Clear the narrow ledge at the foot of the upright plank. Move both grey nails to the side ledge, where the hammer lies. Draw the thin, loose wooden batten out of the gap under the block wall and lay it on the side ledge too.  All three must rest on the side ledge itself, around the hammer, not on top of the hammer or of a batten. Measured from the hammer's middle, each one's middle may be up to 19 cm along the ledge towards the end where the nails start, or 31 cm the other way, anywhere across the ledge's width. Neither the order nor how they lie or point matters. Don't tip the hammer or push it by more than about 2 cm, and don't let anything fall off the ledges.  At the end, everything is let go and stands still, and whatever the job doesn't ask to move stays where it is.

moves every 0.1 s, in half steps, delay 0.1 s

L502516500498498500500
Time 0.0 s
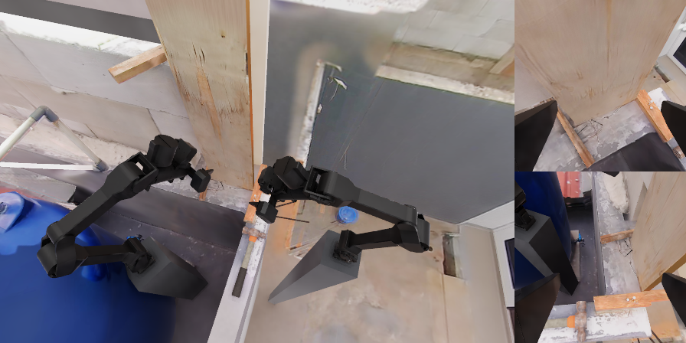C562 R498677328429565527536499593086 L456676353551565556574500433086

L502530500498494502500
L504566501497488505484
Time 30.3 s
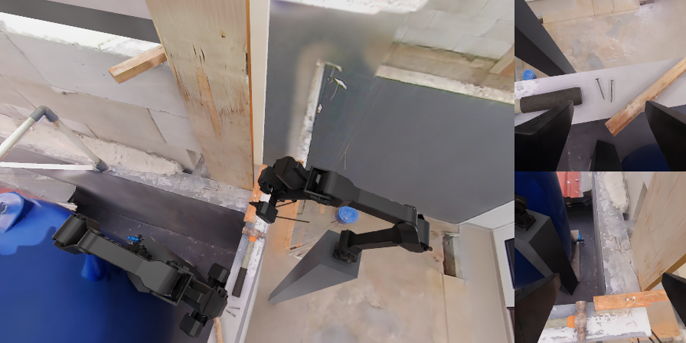C562 R498677328430565527535499593086 L472717251544587479456500410059

hold
hold
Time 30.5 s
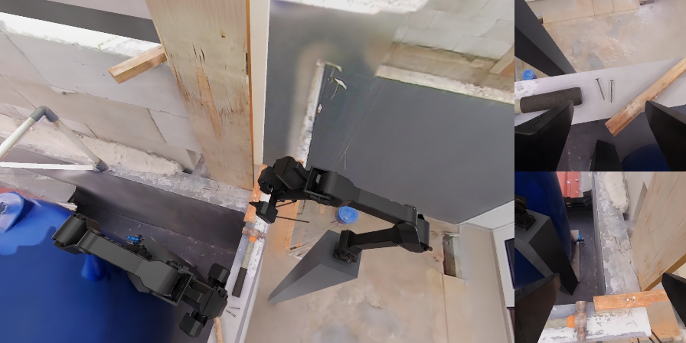C562 R498677328430565527535499593086 L472717251544587479456500410059

hold
hold
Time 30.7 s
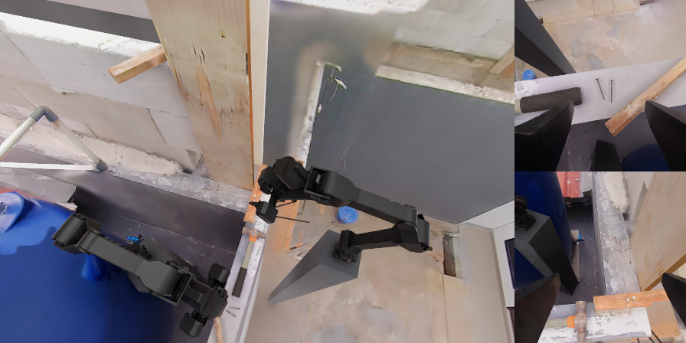C562 R498677328430565527535499593086 L472717251544587479456500410059

hold
hold
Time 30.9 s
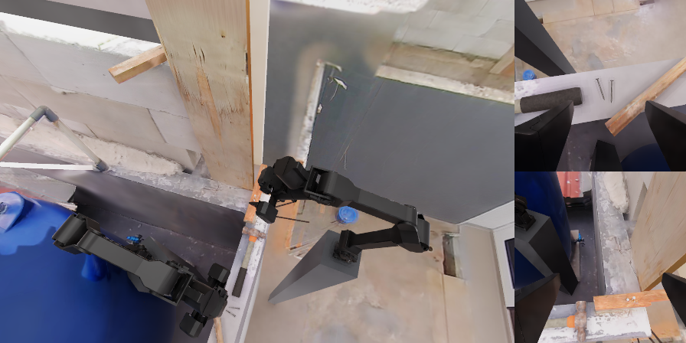C562 R498677328430565527535499593086 L472717251544587479456500410059

hold
hold
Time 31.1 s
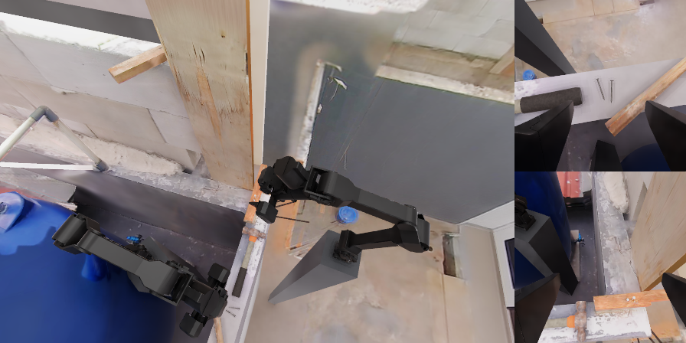C562 R498677328430565527535499593086 L472717251544587479456500410059

hold
hold
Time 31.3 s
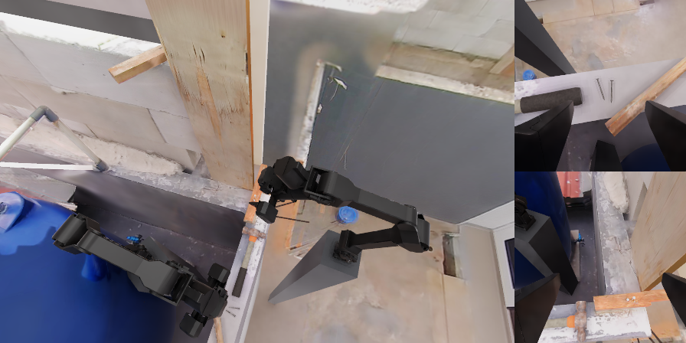C562 R498677328430565527535499593086 L472717251544587479456500410059

done
